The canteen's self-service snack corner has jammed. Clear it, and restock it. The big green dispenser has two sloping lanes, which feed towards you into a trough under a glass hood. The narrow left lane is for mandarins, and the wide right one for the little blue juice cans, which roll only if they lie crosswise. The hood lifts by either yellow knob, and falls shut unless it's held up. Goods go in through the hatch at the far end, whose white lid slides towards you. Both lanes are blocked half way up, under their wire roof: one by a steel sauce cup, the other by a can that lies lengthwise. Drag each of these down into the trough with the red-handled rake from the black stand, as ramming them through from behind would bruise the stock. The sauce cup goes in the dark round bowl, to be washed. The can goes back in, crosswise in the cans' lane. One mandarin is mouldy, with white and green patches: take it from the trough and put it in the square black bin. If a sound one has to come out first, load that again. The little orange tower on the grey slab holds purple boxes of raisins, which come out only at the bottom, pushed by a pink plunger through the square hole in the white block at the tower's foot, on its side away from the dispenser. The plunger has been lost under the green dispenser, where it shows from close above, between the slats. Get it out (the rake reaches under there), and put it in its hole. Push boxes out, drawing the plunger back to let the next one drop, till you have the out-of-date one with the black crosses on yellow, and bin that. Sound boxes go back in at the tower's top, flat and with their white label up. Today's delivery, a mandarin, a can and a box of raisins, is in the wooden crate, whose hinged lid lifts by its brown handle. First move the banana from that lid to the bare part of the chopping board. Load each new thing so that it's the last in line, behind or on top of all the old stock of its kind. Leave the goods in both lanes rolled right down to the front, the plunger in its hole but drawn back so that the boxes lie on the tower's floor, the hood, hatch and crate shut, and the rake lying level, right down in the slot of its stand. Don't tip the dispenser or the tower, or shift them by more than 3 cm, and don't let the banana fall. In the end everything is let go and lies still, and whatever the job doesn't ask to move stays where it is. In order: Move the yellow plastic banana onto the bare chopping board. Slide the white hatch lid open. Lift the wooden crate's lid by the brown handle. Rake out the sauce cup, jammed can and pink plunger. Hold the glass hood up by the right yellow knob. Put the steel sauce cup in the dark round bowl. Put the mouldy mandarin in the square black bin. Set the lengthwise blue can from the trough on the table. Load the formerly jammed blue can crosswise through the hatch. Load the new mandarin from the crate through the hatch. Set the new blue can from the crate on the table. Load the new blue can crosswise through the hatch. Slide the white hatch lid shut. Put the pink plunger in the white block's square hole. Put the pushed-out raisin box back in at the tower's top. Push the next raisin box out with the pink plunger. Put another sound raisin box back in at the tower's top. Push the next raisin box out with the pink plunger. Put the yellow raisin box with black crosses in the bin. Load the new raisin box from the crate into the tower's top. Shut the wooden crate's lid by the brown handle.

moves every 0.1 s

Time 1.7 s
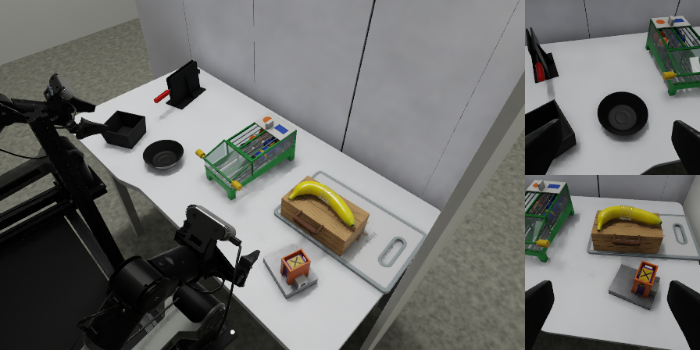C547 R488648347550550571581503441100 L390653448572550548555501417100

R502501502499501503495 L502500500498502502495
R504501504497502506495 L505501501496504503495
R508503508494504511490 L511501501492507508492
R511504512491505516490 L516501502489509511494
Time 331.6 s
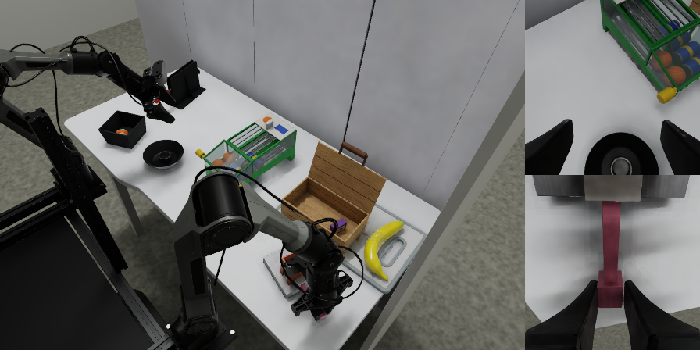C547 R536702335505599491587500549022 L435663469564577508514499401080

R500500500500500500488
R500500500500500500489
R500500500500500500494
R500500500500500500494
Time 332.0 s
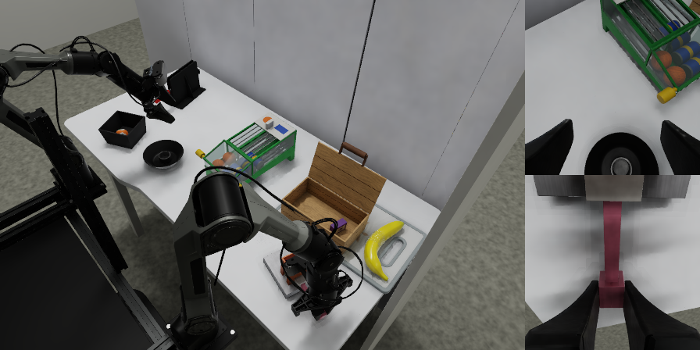C547 R535702335505599491587500549020 L435663469564577508514499401080

R500499500499500500494
R500498500497500499504
R500496500494500498500
R501494499492500496500
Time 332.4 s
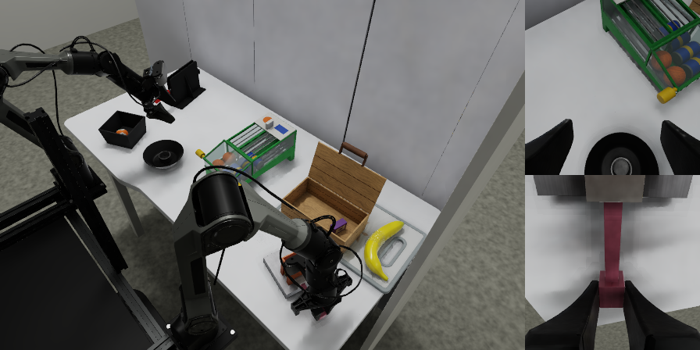C547 R535702335506599488587501549020 L435663469564577508514499401080

R501493499493500496500
R501494499494500496500
R500496499496501497500
R500497499
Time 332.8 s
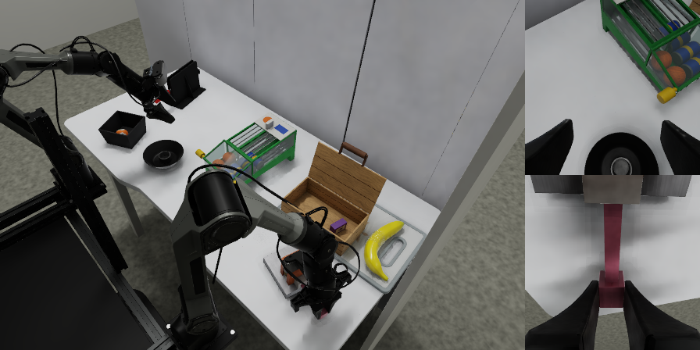C547 R536700335510598481587501549020 L435663469564577508514499401080

R500498499
R500498499
R500498499
R500498499
R500498499
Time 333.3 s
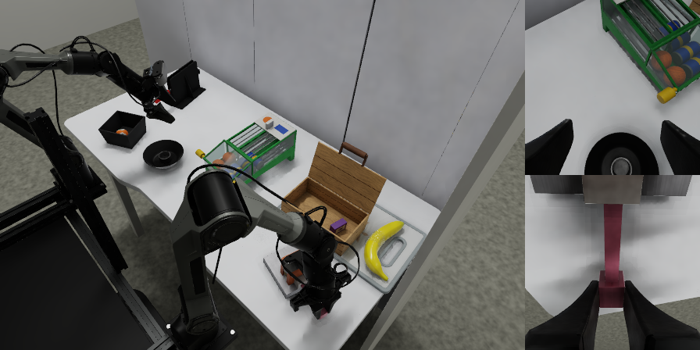C547 R536700335510598481587501549020 L435663469564577508514499401080

R500498499
hold
hold
hold
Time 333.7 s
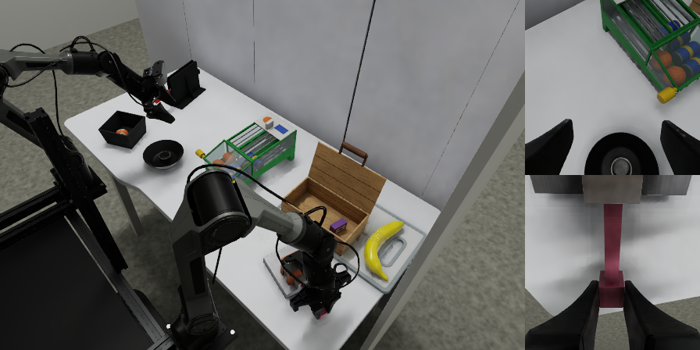C547 R536700334510598481588500548020 L435663469564577508514499401080

hold
hold
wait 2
R500499503
R498499506
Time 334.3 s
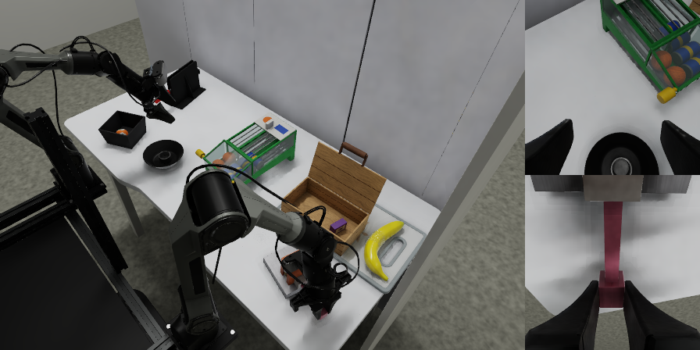C547 R536700334511597480588500548020 L435663469564577508514499401080

R495499511
R492499516
R490499518
R489499520
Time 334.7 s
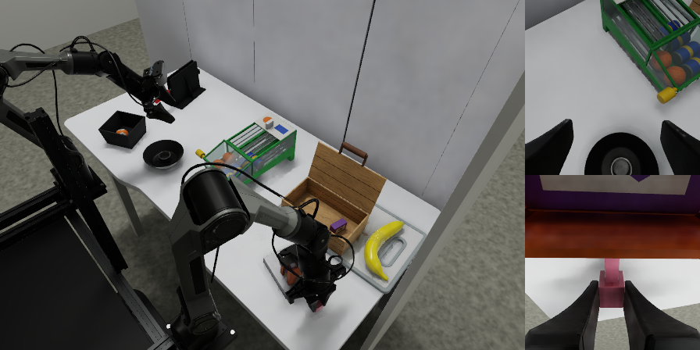C547 R533700339511597481587500549020 L435663469564577508514499401080

R489499520
R490499519
R492499515
R494499511
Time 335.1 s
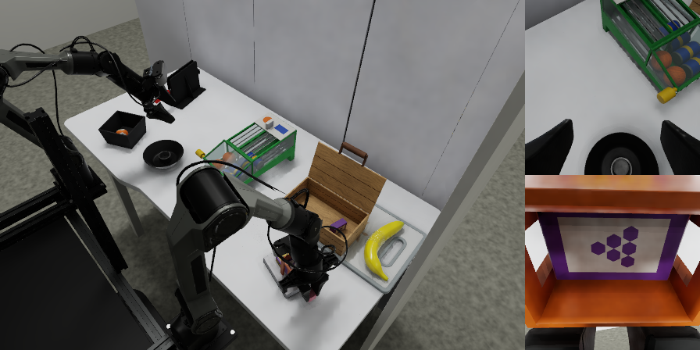C547 R530700345511597481587500549020 L435663469564577508514499401080

R496499506
R498499504
R499499502
hold
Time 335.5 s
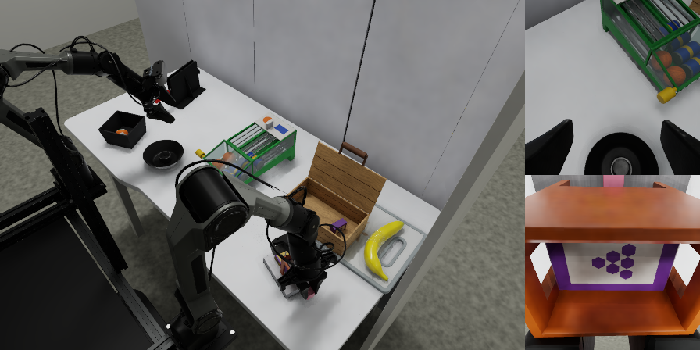C547 R530700346511597481587500549020 L435663469564577508514499401080

R501499498
R503499495
R507499487
R510499482
R509499485
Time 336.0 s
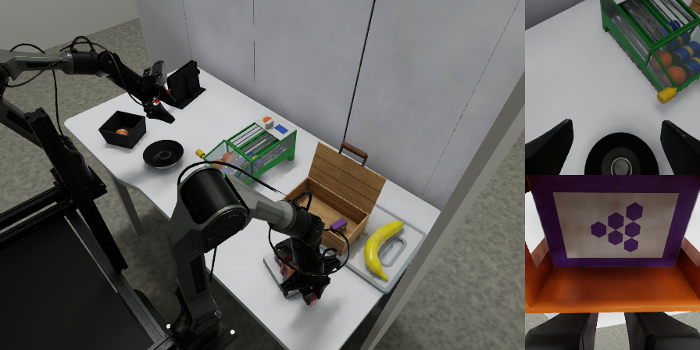C547 R531700342511597480588500548020 L435663469564577508514499401080

R508499487
R508499489
R507499490
R507499492
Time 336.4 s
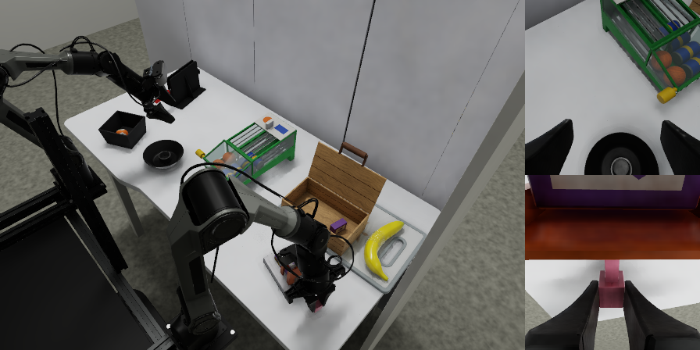C547 R533700338511597480588500548020 L435663469564577508514499401080

R506499492
R505499495
R505499495
R505499494
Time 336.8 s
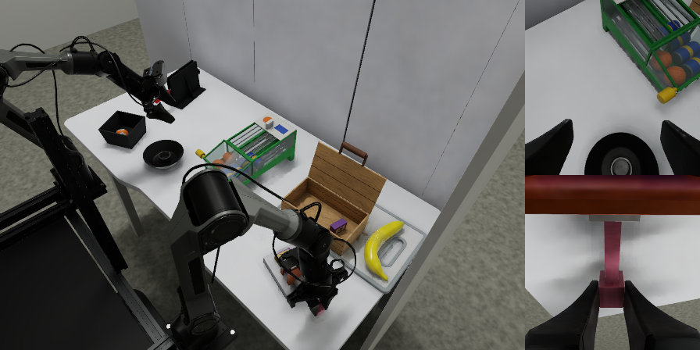C547 R534700336511597480588500548020 L435663469564577508514499401080

R505499494
R504499496
R503499499
R502499500
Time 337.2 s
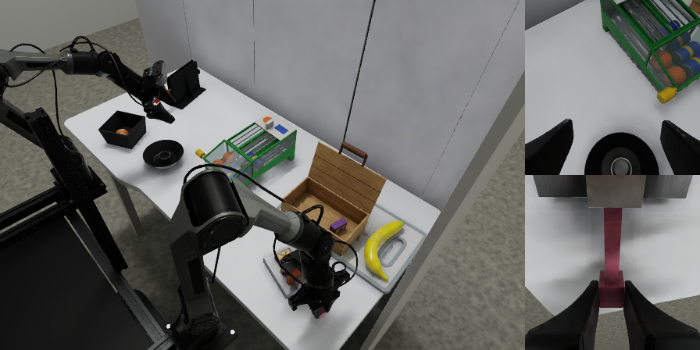C547 R535700335511597481588500548020 L435663469564577508514499401080

R502499500
R502499500
R502499500
R502499500
R502499500
R502499500
R502499500
hold
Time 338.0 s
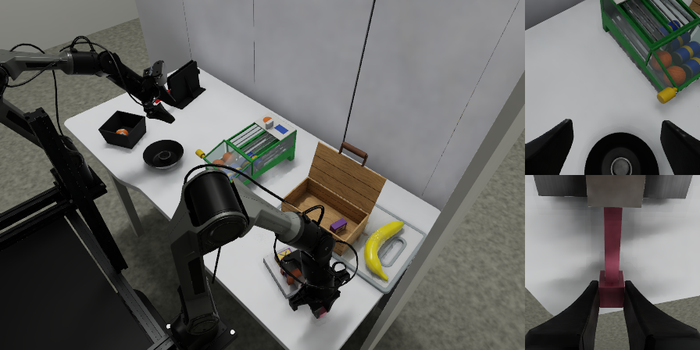C547 R535700335511598481587500549020 L435663469564577508514499401080

hold
hold
hold
hold
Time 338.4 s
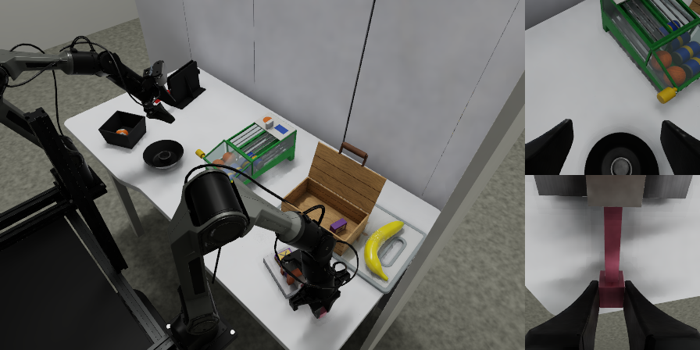C547 R535700335511598481587500549020 L435663469564577508514499401080

R501499500500500500517
R501499500501500500517
R499500501501500500510
R496502501
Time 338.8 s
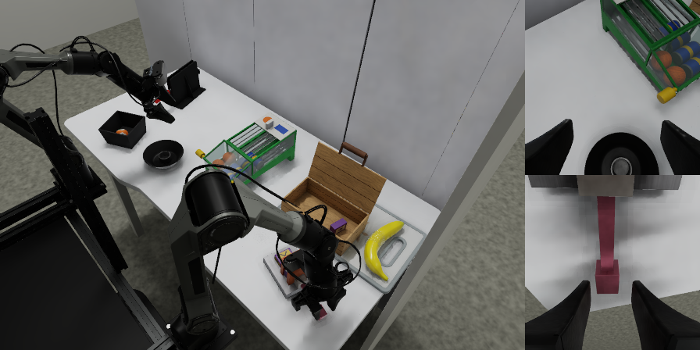C547 R537699334511598481587500549035 L435663469564577508514499401080

R496502501
R496502501
R497494500
R497487500
R497471499
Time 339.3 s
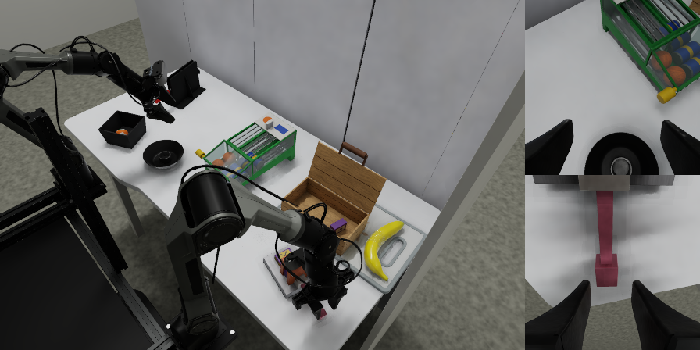C547 R537696334512598481587499548035 L435663469564577508514499401080

R495459500
R484456509504499497513
R473458518508499494513
R465469524511498493523
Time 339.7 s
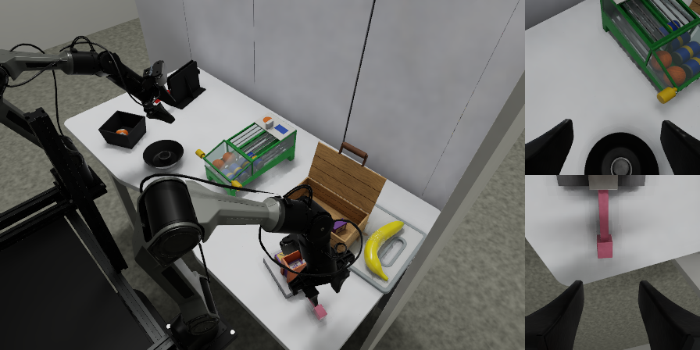C547 R534680337518597487587490548052 L435663469564577508514499401080

R461480526512498494517
R461487525512498494509
R462493528512497497512
R464497531513496500511
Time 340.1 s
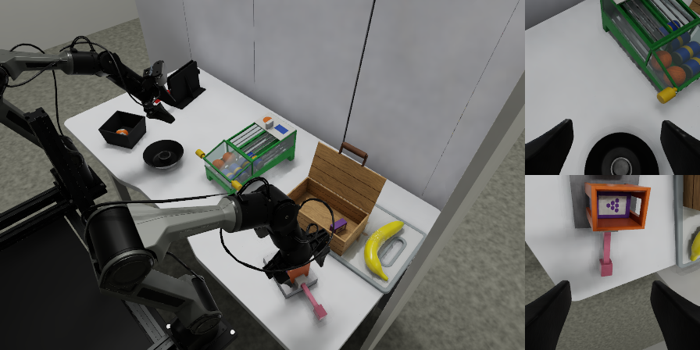C547 R523673345526597501584477549072 L435663469564577508514499401080

R467500531512496502505
R473509533507497507500
R480516536502498511500
R485519533500499513500
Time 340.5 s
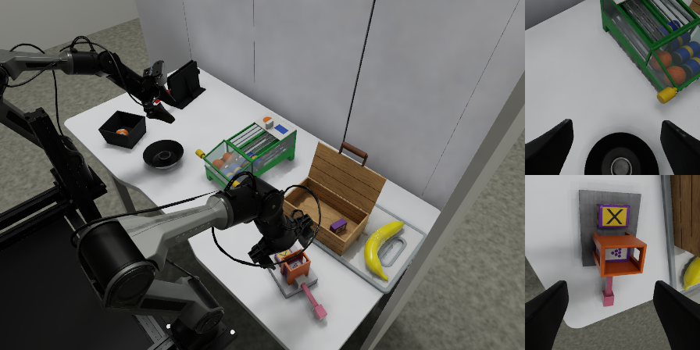C547 R516674356520598509583478551074 L435663469564577508514499401080

R493521529497500513500
R497522524496501511500
R499520520495502509500
R499518516496502508500
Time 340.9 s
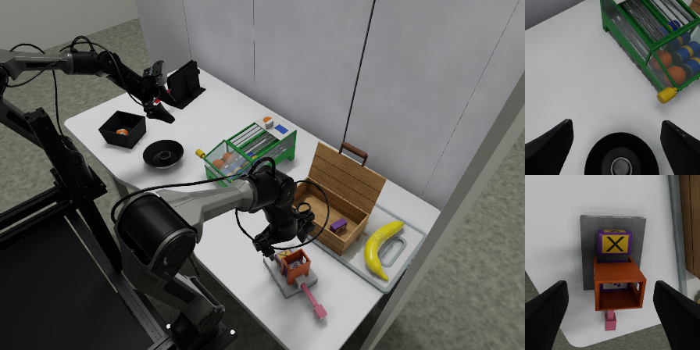C547 R516680363509599504586490551074 L435663469564577508514499401080

R499516513497501507500
R498512509498500505500
R497511508498500504500
R497511507498500504500
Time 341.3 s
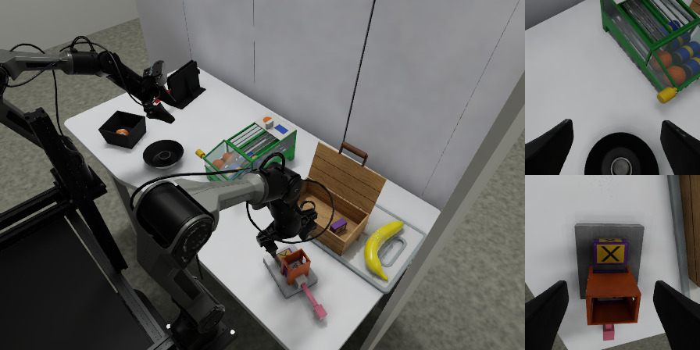C547 R517682366505600503586494550074 L435663469564577508514499401080

R497512507498501504500
R497512507498501504500
R498512507498501504500
R497510506498500503500
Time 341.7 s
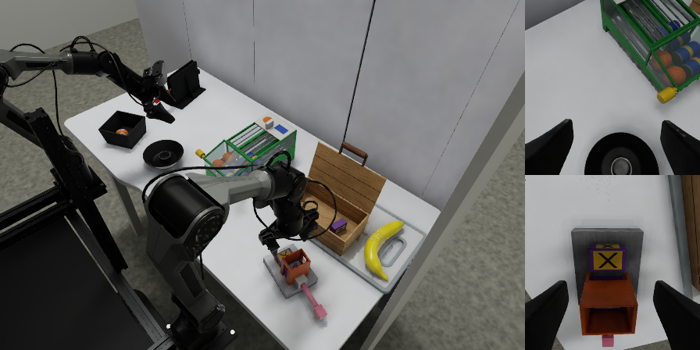C547 R518684368502600500587498549074 L435663469564577508514499401080

R496508504
R495506503
R496505502
R496505502
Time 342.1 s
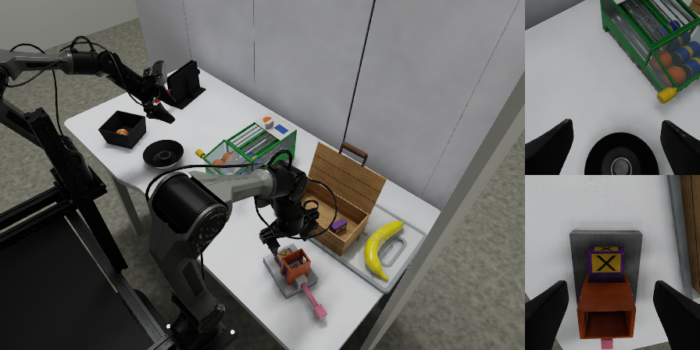C547 R518685369502600500587499549074 L435663469564577508514499401080

R495505501
R495505501
R495505501
R495505501
R495505501
R495506501
R496505500
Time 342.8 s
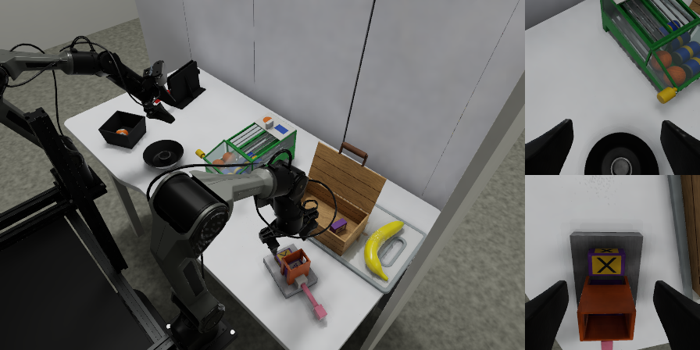C547 R517685369501600500587499549074 L435663469564577508514499401080

R497504500
R497503499
R497503499
R497503499
R497503499
R497503499
R497503499
R498503500
hold
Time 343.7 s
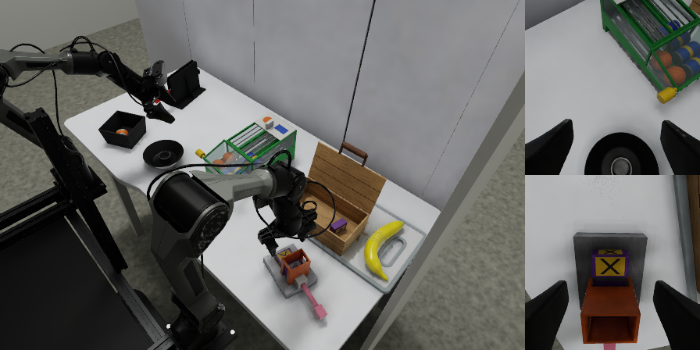C547 R517686369500600499587500549074 L435663469564577508514499401080

hold
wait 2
R500505499500500500495
R501510499500500500495
R502518500500500500492
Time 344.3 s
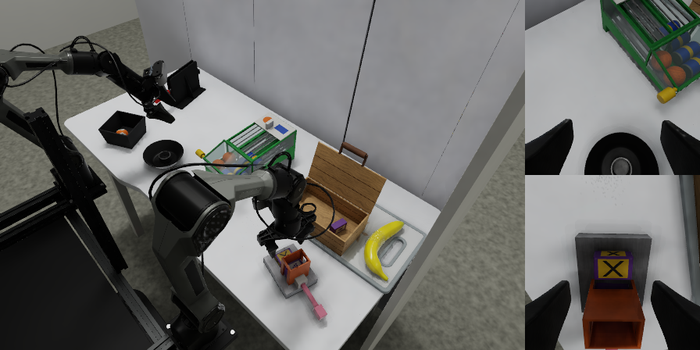C547 R516687368499600498587501549070 L435663469564577508514499401080

R503521501501500499492
R503520501501500499492
R503517500501500499494
R504513500
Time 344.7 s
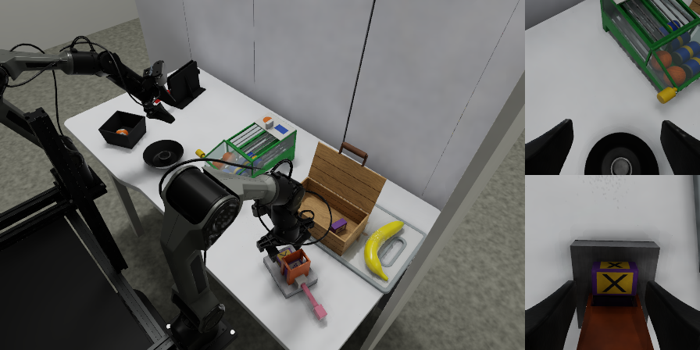C547 R516695369499600499587502550059 L435663469564577508514499401080

R504511500
R504509500
R503508500
R503508499
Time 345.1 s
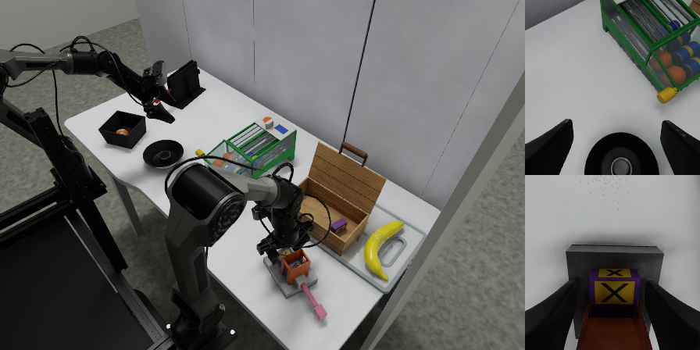C547 R516698369499600499587502550059 L435663469564577508514499401080

R503509499
R504507499
R504503499
R504501499
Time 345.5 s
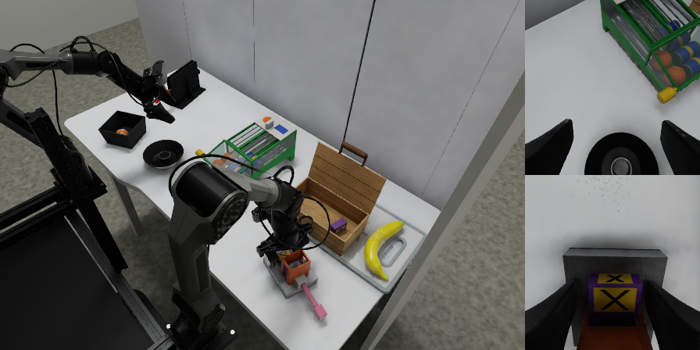C547 R516700369499600499587502550059 L435663469564577508514499401080

R504500499
R503500499
R503500499
R503500499
R504500499
R504500499
R503500499
R503500499
R503500499
R503500499
R503500499
R502500499
hold
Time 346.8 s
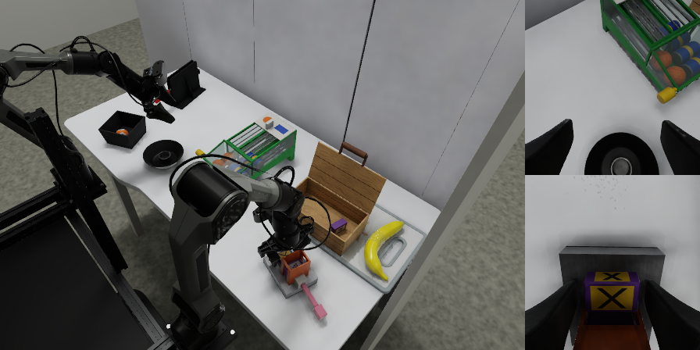C547 R516700369500600499587501549059 L435663469564577508514499401080

hold
hold
R500499500500500500495
R500499500500500500495
R500500500500500500492
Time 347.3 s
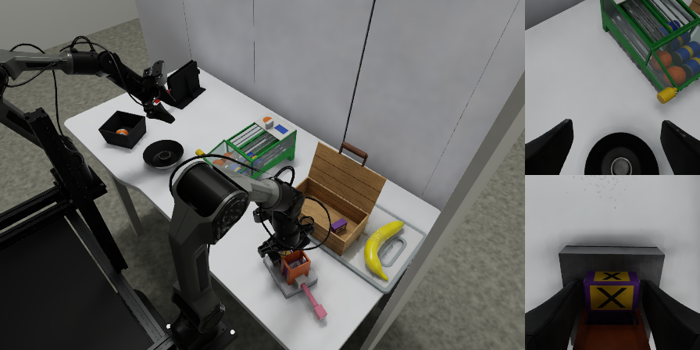C547 R516700369500600499587501549053 L435663469564577508514499401080

R500500500500500500492
R500500500500500500492
R500499500500500500492
R501499501500500499492
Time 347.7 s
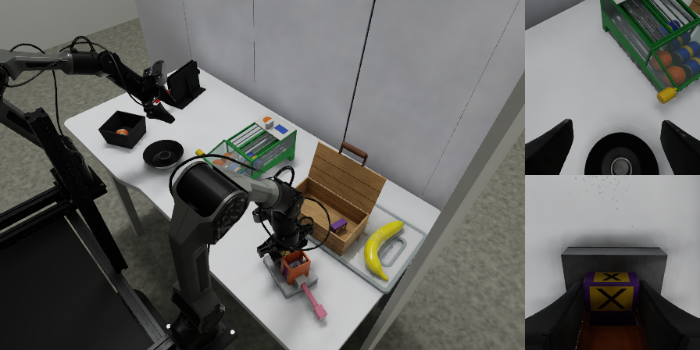C547 R516700369499600499587501548044 L435663469564577508514499401080

R502499500500500499492
R502499501500500499495
R502499500500499499495
R502492500500499499506
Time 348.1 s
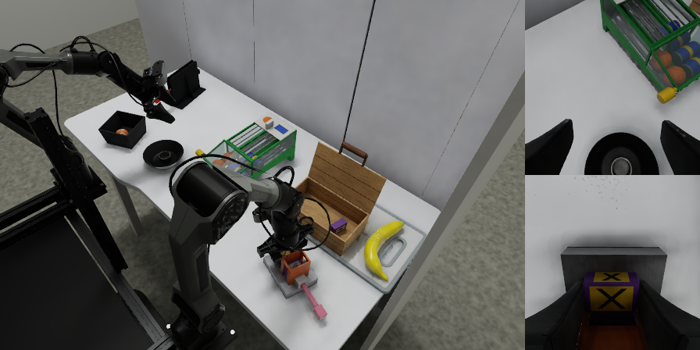C547 R516700369499600499588501548043 L435663469564577508514499401080

R501485500
R501470500
R502456501
R502457502
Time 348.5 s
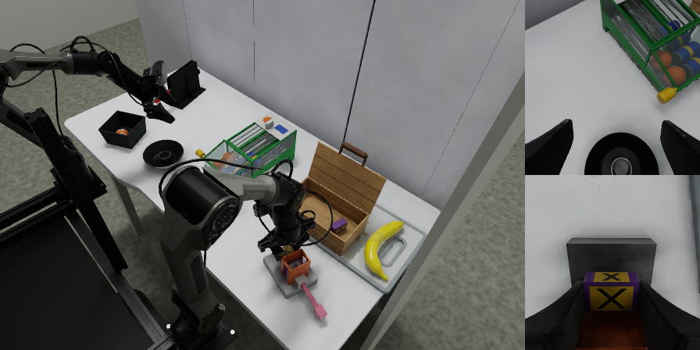C547 R517692369500600499588500548043 L435663469564577508514499401080

R500464501
R499478501
R499487501
R499492502
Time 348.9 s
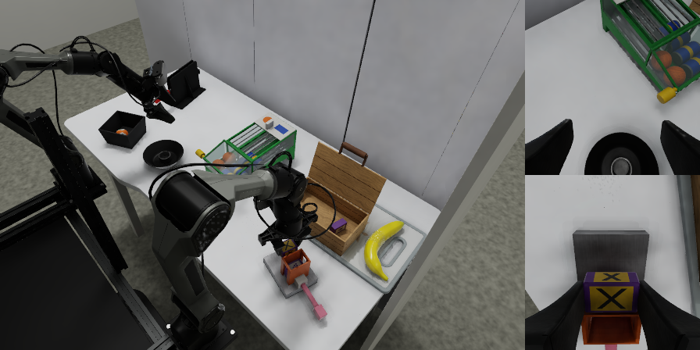C547 R517687368500600498588501548043 L435663469564577508514499401080

R500493503
R500493503
R500493503
R500493503
R500493503
R500493503
R500494503
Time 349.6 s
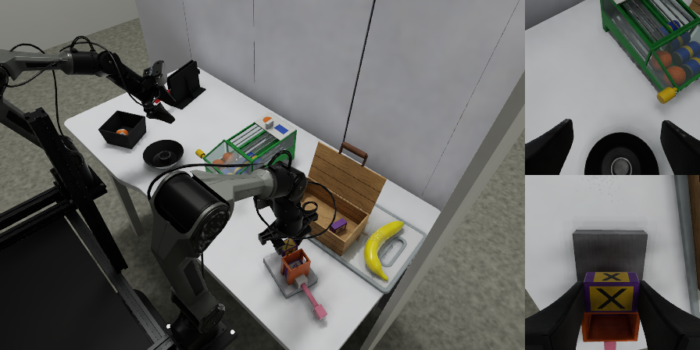C547 R517686368501600498587500549043 L435663469564577508514499401080

R499496502
R499498501
hold
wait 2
R495496505503501501500 L500498499503501499495
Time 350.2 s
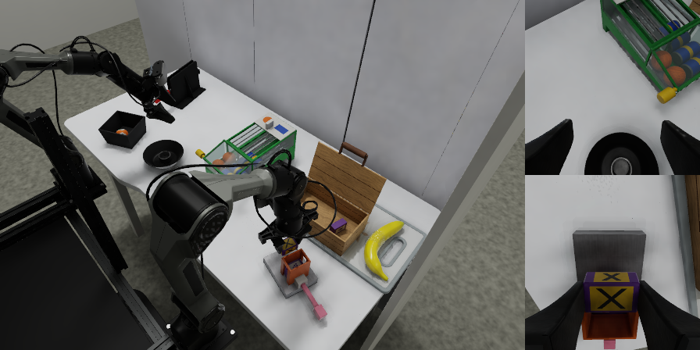C547 R517685369501600499587500548043 L435663469564577508514499401079

R491493509506503502500 L500497497506502499495
R482487518512505504500 L500495495512504498490
R475483524516507505500 L501492491517505496491
R479487520513506504500 L501494493514504497495
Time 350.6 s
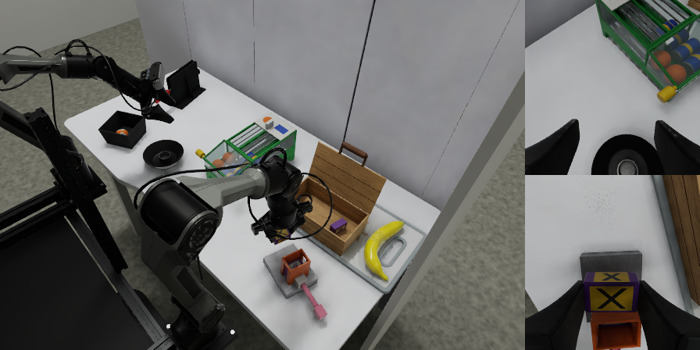C547 R512680374498599512590497544043 L435661467566574514509511401068

R477487520513506505500 L502492493515504495500
R474486522514507507500 L502491492516505493500
R478487520513506506500 L502491493514504493500
R477486522514507508500 L503490493514505492500
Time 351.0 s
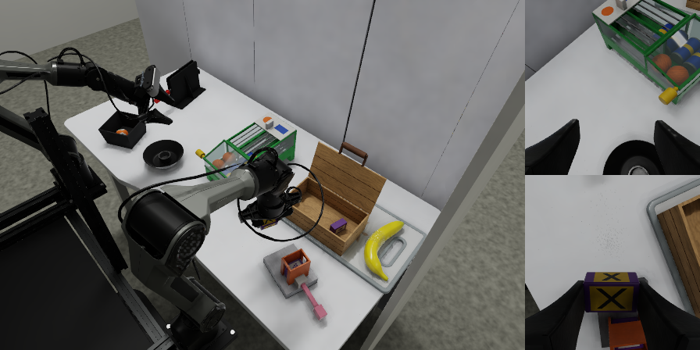C547 R504675380492596526592497539043 L435659465571567522505526404068

R475484524515507509500 L503489491514506491500
R478486522513506508500 L503490491512506492500
R476485523513506509500 L503489490512506490500
R475483525513507511500 L504488489513507489500
